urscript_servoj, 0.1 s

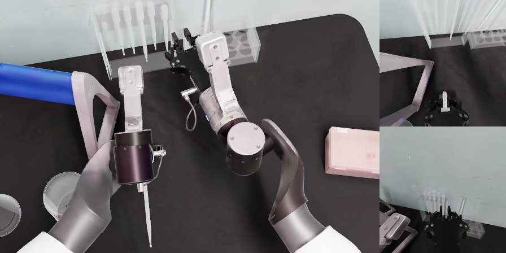R joints 38 11 -33 -68 28 11 -11, 707 -71 214, 96 26 -11, 26 -97 0, 17. L joints -54 7 60 -58 -101 43 62, 574 36 21, 41 -1 -91, -3 -100 0, 20. Camera 178 -4 1002, 41 -6 -91, -15 -99 0
servoj([0.6555, 0.1898, -0.5822, -1.1955, 0.4896, 0.1909, -0.1995]) # right
rq_move(193) # right
servoj([-0.9457, 0.1258, 1.0540, -1.0093, -1.7678, 0.7423, 1.0869]) # left
rq_move(184) # left

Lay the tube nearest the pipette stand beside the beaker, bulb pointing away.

rq_move(195) # right
servoj([-0.9426, 0.1287, 1.0549, -1.0179, -1.7668, 0.7387, 1.0877]) # left
rq_move(170) # left
